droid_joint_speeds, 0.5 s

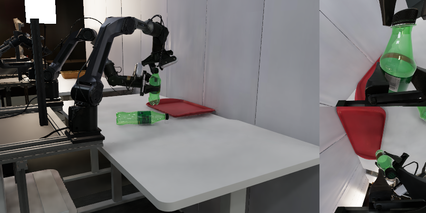R joints 25 117 -106 26 55 101, 441 -12 242, 26 56 -79, -95 2 -30, 44. L joints -28 128 -55 4 -63 37, 470 43 160, 86 -51 -9, -45 -66 -60, 58. Camera -284 -1280 379, 49 84 -22, 86 -50 0

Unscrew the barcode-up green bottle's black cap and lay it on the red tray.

[0.00, 0.00, 0.01, 0.01, -0.01, -0.01, 1.00, 0.00, 0.00, 0.00, -0.01, 0.00, -0.01, 0.82]
